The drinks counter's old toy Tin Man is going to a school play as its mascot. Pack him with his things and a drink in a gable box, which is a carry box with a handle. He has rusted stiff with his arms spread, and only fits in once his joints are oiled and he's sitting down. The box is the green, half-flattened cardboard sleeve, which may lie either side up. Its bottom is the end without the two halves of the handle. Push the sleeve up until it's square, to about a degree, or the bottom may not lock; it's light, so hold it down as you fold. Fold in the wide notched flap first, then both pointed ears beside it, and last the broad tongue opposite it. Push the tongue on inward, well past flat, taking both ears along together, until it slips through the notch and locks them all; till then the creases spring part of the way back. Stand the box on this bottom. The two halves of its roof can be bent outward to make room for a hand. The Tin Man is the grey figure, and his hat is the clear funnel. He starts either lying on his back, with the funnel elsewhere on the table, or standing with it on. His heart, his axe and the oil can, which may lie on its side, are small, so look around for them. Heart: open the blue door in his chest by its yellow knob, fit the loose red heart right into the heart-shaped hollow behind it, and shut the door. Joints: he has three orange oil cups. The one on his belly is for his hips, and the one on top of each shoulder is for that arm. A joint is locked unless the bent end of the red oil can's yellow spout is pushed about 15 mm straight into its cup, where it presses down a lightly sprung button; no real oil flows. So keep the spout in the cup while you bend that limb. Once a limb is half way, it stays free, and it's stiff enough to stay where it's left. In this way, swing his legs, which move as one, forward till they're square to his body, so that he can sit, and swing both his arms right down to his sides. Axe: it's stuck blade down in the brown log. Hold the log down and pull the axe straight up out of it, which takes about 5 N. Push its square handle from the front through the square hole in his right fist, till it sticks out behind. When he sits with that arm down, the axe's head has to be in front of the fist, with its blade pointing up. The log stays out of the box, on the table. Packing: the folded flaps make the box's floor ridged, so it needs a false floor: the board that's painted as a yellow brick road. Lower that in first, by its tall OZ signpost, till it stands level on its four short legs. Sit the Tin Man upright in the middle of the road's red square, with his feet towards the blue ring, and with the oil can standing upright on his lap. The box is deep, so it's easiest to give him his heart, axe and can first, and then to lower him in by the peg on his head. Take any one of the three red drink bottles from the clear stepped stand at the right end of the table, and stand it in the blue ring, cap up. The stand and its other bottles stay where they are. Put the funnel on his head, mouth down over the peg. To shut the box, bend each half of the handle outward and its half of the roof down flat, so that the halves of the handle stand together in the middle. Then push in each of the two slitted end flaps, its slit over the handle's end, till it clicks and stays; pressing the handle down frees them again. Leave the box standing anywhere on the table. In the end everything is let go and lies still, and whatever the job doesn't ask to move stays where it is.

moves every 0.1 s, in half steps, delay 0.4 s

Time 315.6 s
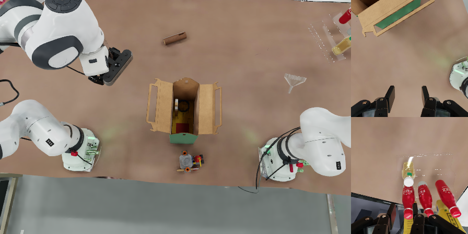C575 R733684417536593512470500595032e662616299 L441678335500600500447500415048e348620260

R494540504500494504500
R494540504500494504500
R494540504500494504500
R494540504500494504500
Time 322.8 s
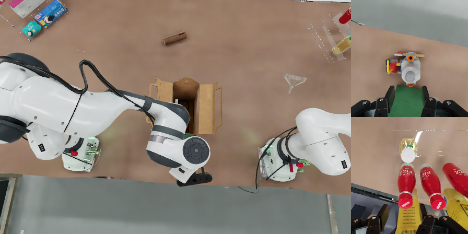C575 R757701428535593513466500594056e684633310 L513722262500600500402500483048e403615291

hold
hold
R504514502 L503530499
R507524503 L504554500
R509528504 L504562500
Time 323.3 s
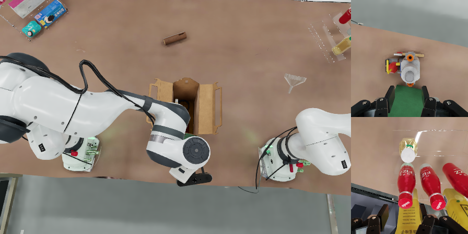C575 R757701428535593513466500594056e685634311 L513722262500600500402500483048e404615291

R508532506 L504568495
R509530508 L505566493
R510526511 L507560494
R510522511 L506552496
R510518513 L506544496
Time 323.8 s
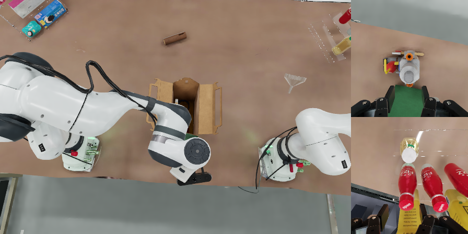C575 R758704428535593511466501594056e685634311 L513728263498600501401498483048e406616293

R509512515505500498500 L506532496
R509512515507500499500 L504528495
R508514517507498499500 L504528495
R510518517507498499500 L503528497
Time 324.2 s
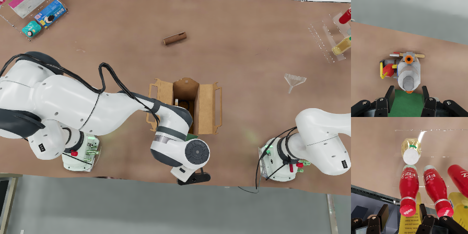C575 R759707427534593510467502594056e686635312 L513735262498600500401498483048e410618295

R511520516505498498500 L503530497
R511520516 L503530497
R509514515504498500500 L503524497
R506508516506498501500 L503520497
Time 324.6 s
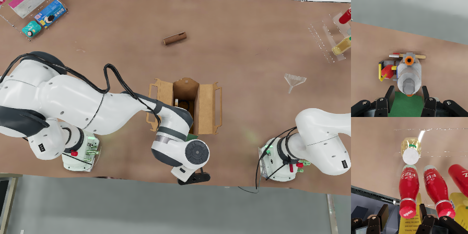C575 R760708428535593510467502594056e687636312 L513738262498600500401498483048e411619295

R506504516507498499500 L503514497
R504502515507498499500 L503512497
R505502513507498499500 L503512497
R505502513505498498500 L503512497
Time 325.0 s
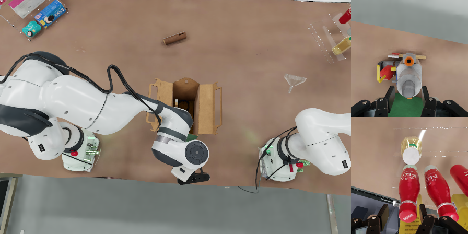C575 R760711428535593510467502594056e687637312 L513740262498600500401498483048e412619296

R505502513 L503512497
R505502513 L501510498
R504502511 L498506499
R504502511
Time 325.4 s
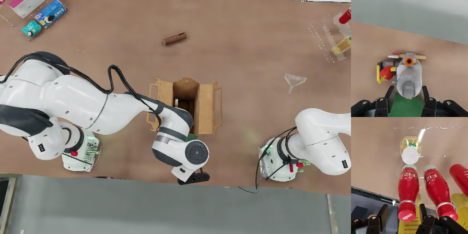C575 R760710428535593510467502594056e687637312 L513740262498600500401498483048e413619296

R506502511
R504502511
R504502511
R504502511
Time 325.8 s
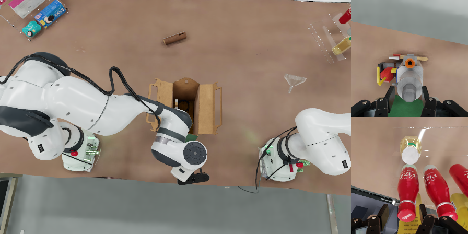C575 R760710428535593510467502594056e687637312 L513742262499600500401499483048e413619295

R504502511 L497496501
R504502511 L497496501
R502502510 L497496501
R501504507504500502460 L497496501500502500460
R500504504502500501460 L497496501500502500460
R499502502502500501460 L497496501500502500460
R499502502502500501460 L497496501500502500464
